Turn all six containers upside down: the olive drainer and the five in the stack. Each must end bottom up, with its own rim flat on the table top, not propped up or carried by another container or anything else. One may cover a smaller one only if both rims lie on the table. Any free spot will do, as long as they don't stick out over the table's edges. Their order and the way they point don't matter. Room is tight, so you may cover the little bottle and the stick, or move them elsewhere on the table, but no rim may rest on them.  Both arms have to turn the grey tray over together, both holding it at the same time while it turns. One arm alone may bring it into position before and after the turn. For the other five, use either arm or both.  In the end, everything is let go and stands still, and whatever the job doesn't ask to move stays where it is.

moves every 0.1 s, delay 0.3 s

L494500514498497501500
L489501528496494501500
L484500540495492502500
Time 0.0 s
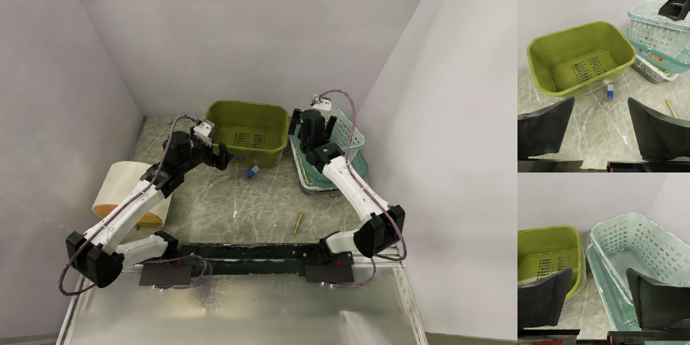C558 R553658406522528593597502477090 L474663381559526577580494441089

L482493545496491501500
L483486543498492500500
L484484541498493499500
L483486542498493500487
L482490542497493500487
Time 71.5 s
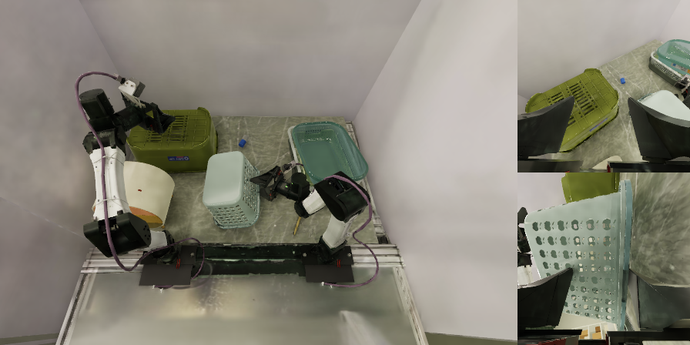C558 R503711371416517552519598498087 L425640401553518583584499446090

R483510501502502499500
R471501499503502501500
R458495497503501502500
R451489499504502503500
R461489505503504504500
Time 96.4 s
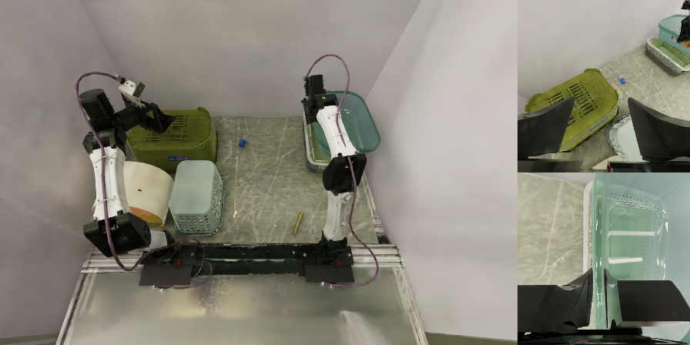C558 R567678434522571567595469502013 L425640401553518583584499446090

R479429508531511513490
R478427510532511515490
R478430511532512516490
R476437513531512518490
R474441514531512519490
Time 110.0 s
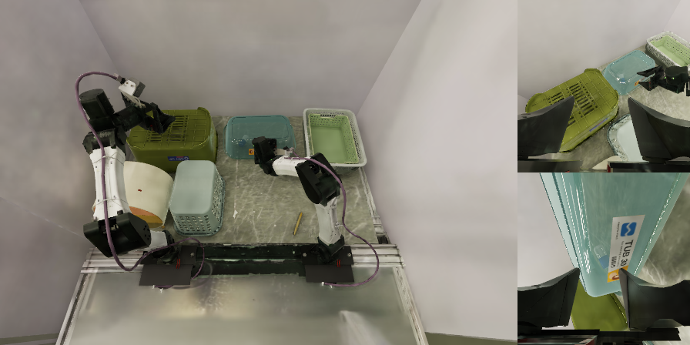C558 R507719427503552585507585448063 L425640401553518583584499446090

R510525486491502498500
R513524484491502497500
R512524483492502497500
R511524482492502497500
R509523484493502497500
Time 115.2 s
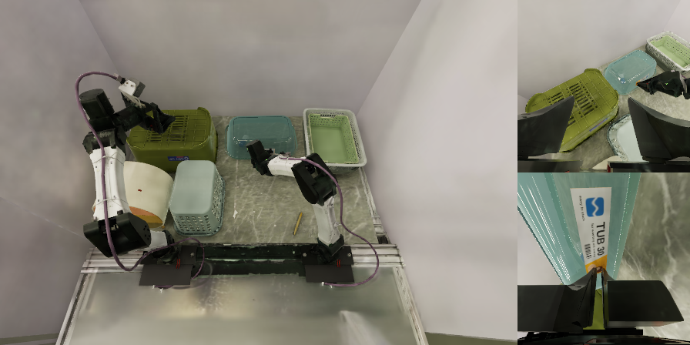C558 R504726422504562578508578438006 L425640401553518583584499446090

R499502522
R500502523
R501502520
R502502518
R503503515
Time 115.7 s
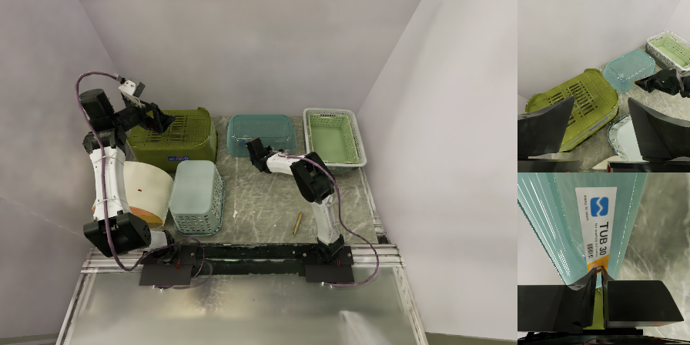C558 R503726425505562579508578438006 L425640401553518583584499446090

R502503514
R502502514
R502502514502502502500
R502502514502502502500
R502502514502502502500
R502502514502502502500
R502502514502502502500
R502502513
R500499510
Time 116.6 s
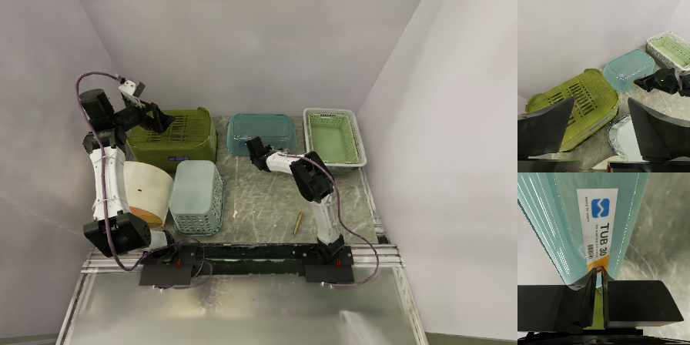C558 R503726427505562578508578438006 L425640401553518583584499446090

R498495506
R496493504
R496493504
R496494504
R496493504
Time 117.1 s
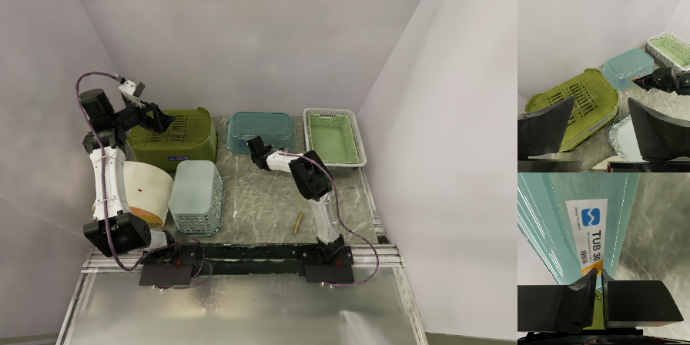C558 R504728429506562578507578437006 L425640401553518583584499446090

R497494504
R497495503
R497496503
R498496502
R498496502
R498497502
R498497502
R498497502
R498497502
R504484493500494495500
R510471484499488490500
R523460483498484485500
R535451483497481482500
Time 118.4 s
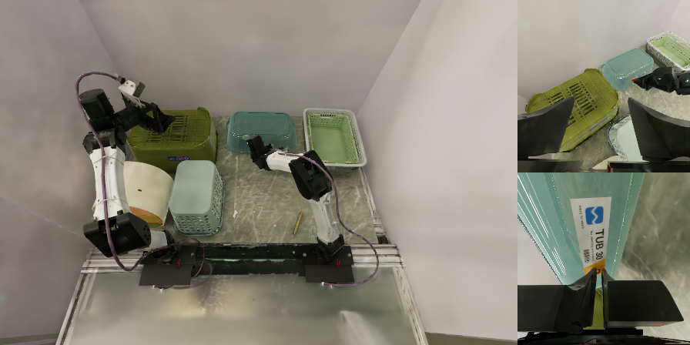C558 R504727430506562579507578438005 L425640401553518583584499446090

R546450490497480480500
R552461492496479477500
R550476491494479477507
R545484491493479478507
R535486490493480481506
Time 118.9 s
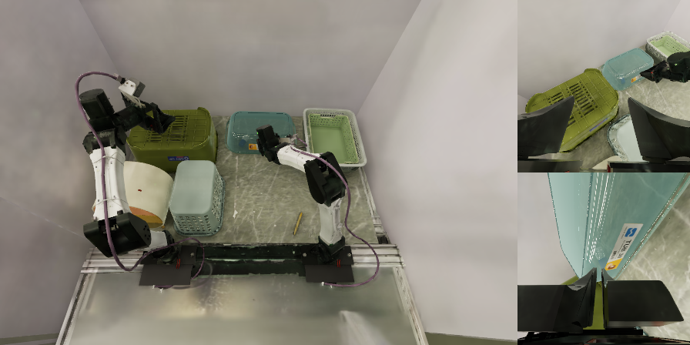C558 R511713429502560580524577441005 L425640401553518583584499446090

R533480493495480483507
R532472497497481484507
R532467499499482486505
R534466500500482486506
R536468498500481486506
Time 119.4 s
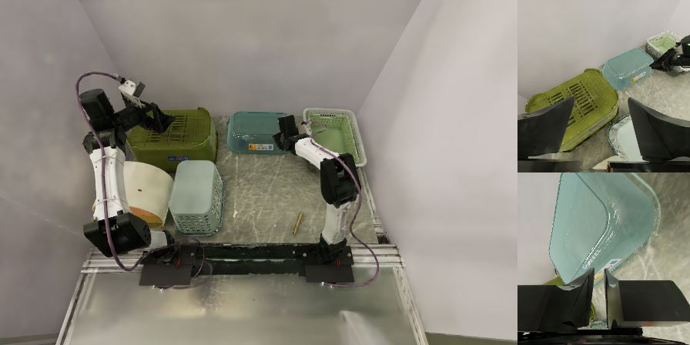C558 R530708430502566575552564443014 L425640401553518583584499446090

R533472497499482486500
R535472497499481486507
R535471497500481486506
R531474497500481487500
R534479497499481486500
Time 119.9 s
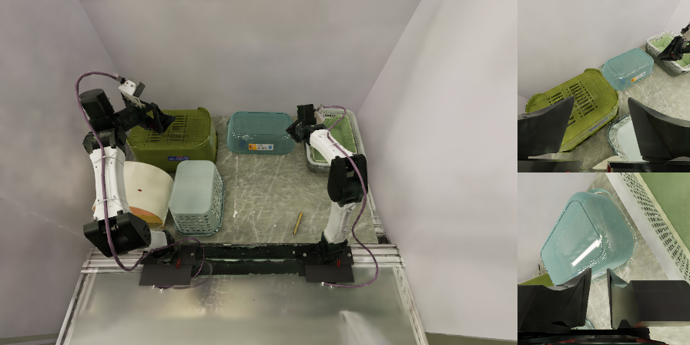C558 R547701434499567574572552454024 L425640401553518583584499446090

R534482497499480485500
R528486497498482487500
R527496497497481486500
R523505496496482487500
R520510496495482488500
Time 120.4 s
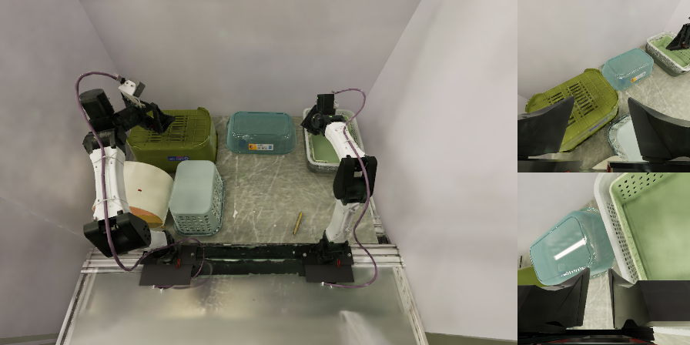C558 R562691437497566575586540468029 L425640401553518583584499446090

R513509495495486491500
R507509497496488492500
R502509497497489494500
R501511497498490495500
R501511497498491495500
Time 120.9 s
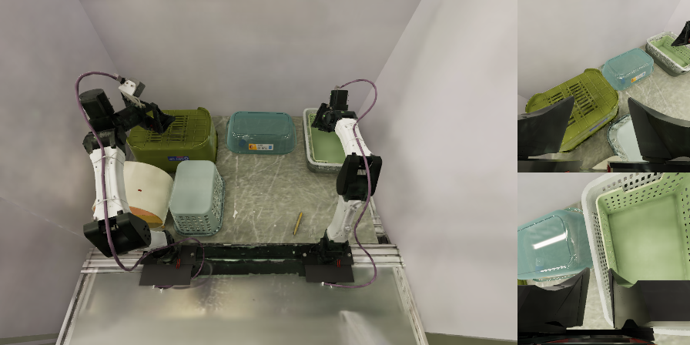C558 R573692437495569572595526481029 L425640401553518583584499446090

R502511498498492496500
R502512498498492496500
R502514498498493497500
R502513498498493497500
R500509498498495498500
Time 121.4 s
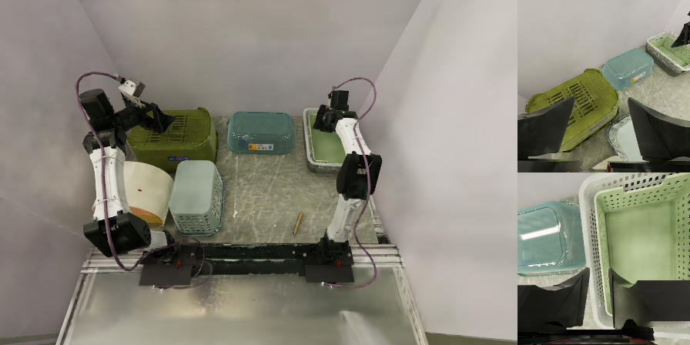C558 R575694437494571571598519490029 L425640401553518583584499446090

R498508498498496499500
R497507498499497500500
R497505498
R497503498
R497503498
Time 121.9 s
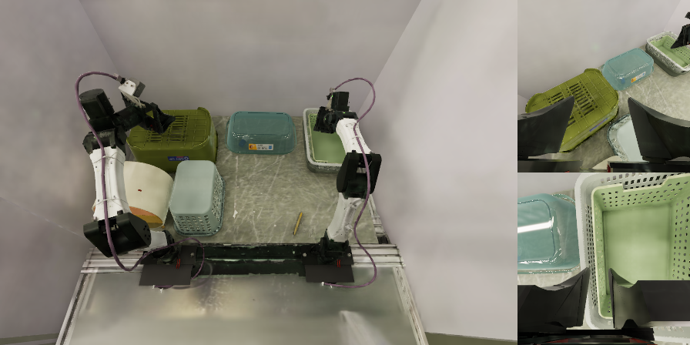C558 R576697437493572569599515494029 L425640401553518583584499446090

R497503498
R496503498
R496503498
R497503498
R497503498
R497503498
R498503498
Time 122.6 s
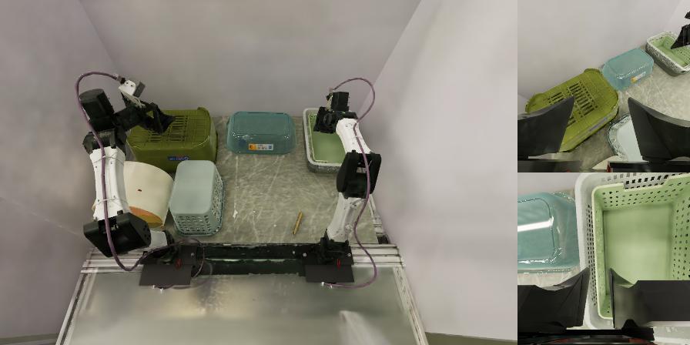C558 R576697437493572569599515495029 L425640401553518583584499446090

R498503498
R499501498
hold
hold
hold
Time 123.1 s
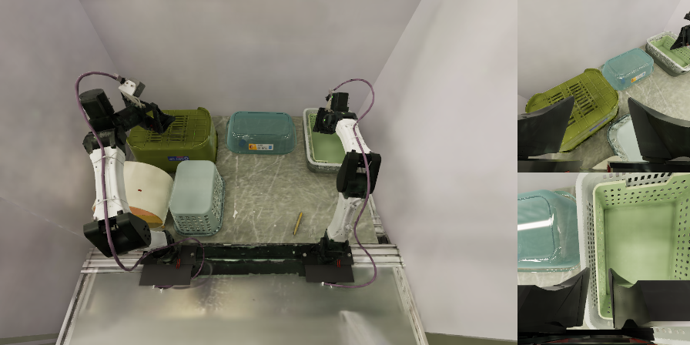C558 R575698437492572569599515496029 L425640401553518583584499446090

hold
R499506500
R499513500501499501500
R498518501
R497518502501498501500
R496513505503498500500
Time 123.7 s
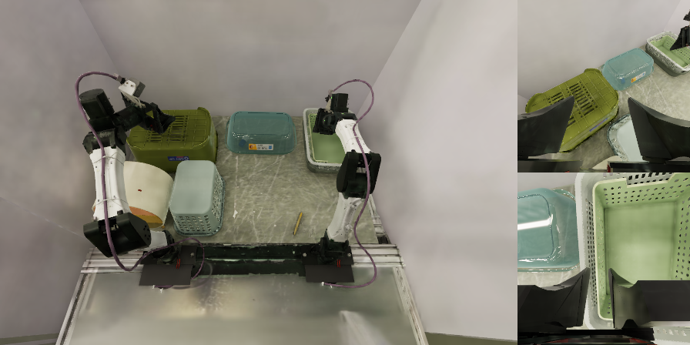C558 R575700437491573568599516496029 L425640401553518583584499446090

R495512506503499500500
R494515505
R493516504
R495511504
R494513504
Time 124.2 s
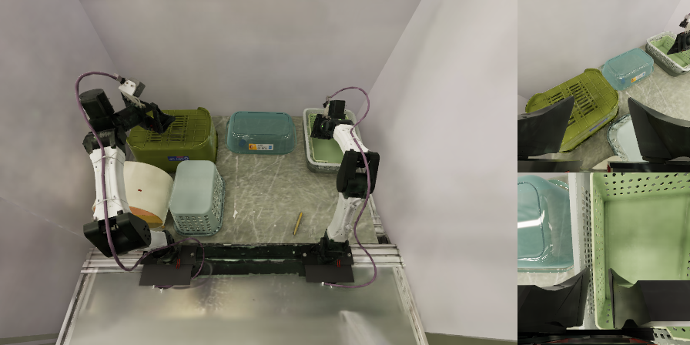C558 R575707436490572568599516497029 L425640401553518583584499446090

R494513504
R494516503
R494515502
R494516501
R494519499
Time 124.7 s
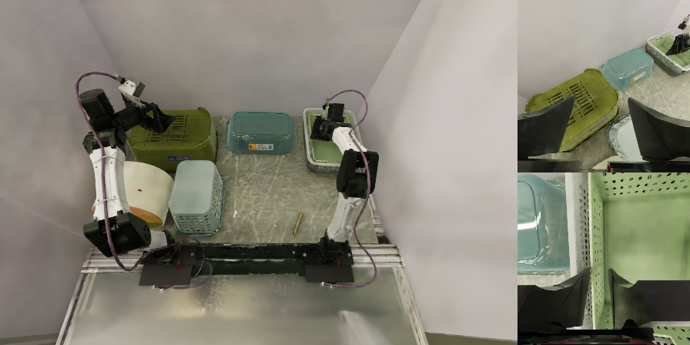C558 R575709437490571570599516498029 L425640401553518583584499446090

R494522498497500500500
R494524498496500500500
R494524496495500500500
R494524494494500500500
R494523494493500500500
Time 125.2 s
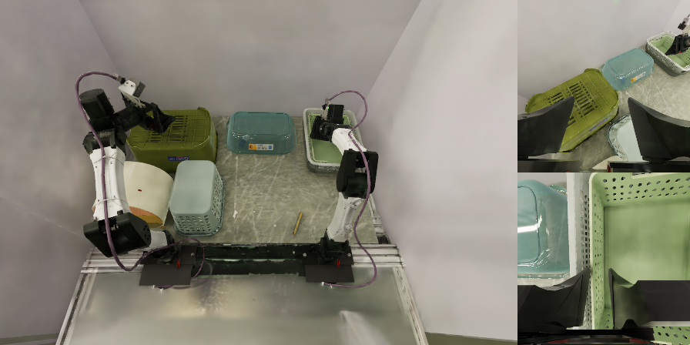C558 R575710439490568572599516498029 L425640401553518583584499446090

R494523493493500500500
R494523493493501500500
R495523493493501500500
R495523493493501500500
R494523493493500500500
